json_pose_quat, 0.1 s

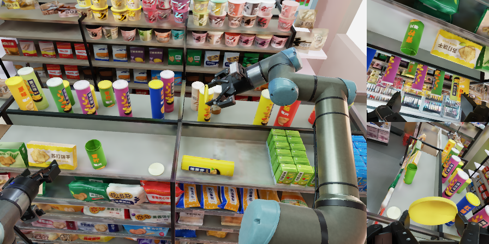R 744 -111 370, 21 77 -60, 93 2 36, 70. L 497 437 259, 91 8 -40, -19 95 -23, 88. Camera 2 6 939, 72 -3 -69, -1 -100 3
{"right": {"position": [0.744, -0.111, 0.370], "rotation": [0.181, -0.568, -0.692, -0.406], "gripper": 0.070}, "left": {"position": [0.497, 0.437, 0.259], "rotation": [0.546, -0.145, 0.824, -0.045], "gripper": 0.088}}

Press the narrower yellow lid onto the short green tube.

{"right": {"rotation": [0.180, -0.568, -0.693, -0.406], "gripper": 0.050}, "left": {"position": [0.435, 0.486, 0.215], "rotation": [0.522, -0.132, 0.841, 0.055]}}
